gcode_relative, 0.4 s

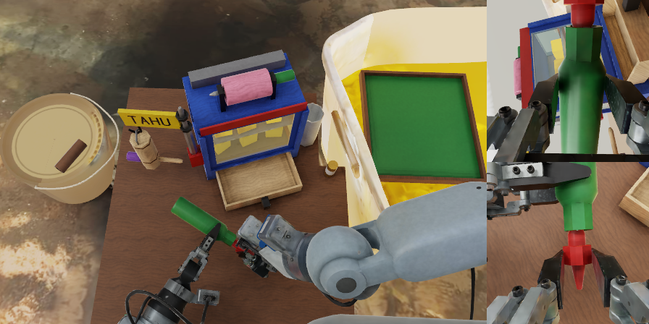R 278 86 110, 23 47 -85, 88 -48 -3, 25. L 311 143 118, 88 -48 -1, 10 19 -98, 38. Camera 94 79 969, 40 1 -92, 4 -100 0

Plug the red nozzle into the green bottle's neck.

T1 G91 G1 X2.0 Y3.5 Z0.4 A0.0 B0.0 C0.0 S0.0
T2 G91 G1 X0.0 Y0.0 Z0.0 A0.0 B0.0 C0.0 S0.0
